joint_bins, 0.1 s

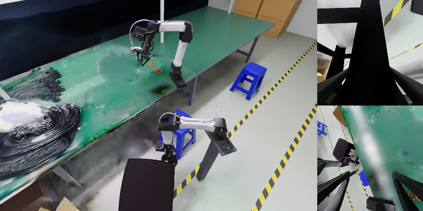R joints -4 77 83 -70 -13 2, 305 -292 283, 43 20 -88, 0 -98 -22, 90. L joints -28 182 82 5 -25 89, 284 238 -332, 13 40 -91, -89 45 7, 71. Camera 520 689 895, -23 -65 -73, -94 34 -1

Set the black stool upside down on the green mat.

128 128 128 128 128 128 255 128 128 127 129 128 129 88
